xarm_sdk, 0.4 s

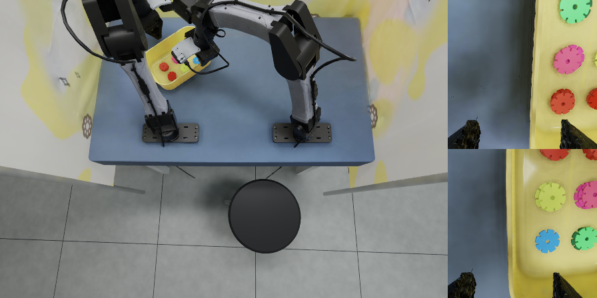R 240 123 105, 5 25 -97, 79 59 19, 53. L 343 286 106, -7 -13 -99, -79 -61 13, 55. Camera -252 3 852, 22 4 -97, 1 -100 -4
right.set_servo_cartesian([239.8, 123.4, 105.3, 168.9, -9.6, 128.7])
right.set_gripper_position(481)
left.set_servo_cartesian([343.4, 285.5, 105.8, 172.5, -3.3, -52.0])
left.set_gripper_position(496)

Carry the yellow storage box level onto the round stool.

right.set_servo_cartesian([231.1, 124.5, 99.3, 170.9, -10.5, 129.4])
right.set_gripper_position(469)
left.set_servo_cartesian([333.6, 284.0, 101.7, 169.5, -2.0, -52.0])
left.set_gripper_position(492)
